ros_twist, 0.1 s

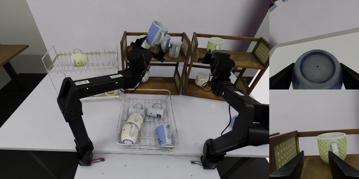R 415 -357 352, 95 -15 26, -13 -99 -7, 38. L 362 -20 432, 87 -34 36, 18 90 41, 71. Camera -322 50 704, 76 2 -65, 2 -100 0

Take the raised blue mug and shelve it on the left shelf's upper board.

right_twist: {linear: {x: -0.056, y: 0.240, z: 0.152}, angular: {x: 0.37, y: 0.06, z: 0.30}}
right_gripper: {position: 0.038}
left_twist: {linear: {x: 0.000, y: 0.000, z: 0.000}, angular: {x: 0.00, y: 0.00, z: 0.00}}
left_gripper: {position: 0.031}
